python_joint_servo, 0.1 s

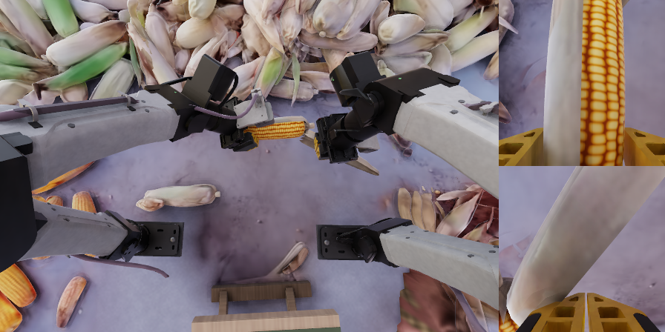R joints 18 83 50 -55 -9 100, 213 -167 157, -2 17 -99, -99 -16 -1, 0. L joints -35 98 50 -13 27 37, 267 -3 143, 11 -61 -78, -98 -18 1, 47. Camera 54 -5 660, 23 2 -97, 2 -100 -1
right.servo_j([0.321, 1.450, 0.866, -0.954, -0.161, 1.745])
right.gripper.move(0.000)
left.servo_j([-0.605, 1.705, 0.875, -0.231, 0.470, 0.653])
left.gripper.move(0.047)

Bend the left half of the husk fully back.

right.servo_j([0.212, 1.520, 0.913, -0.971, -0.079, 1.619])
left.gripper.move(0.003)
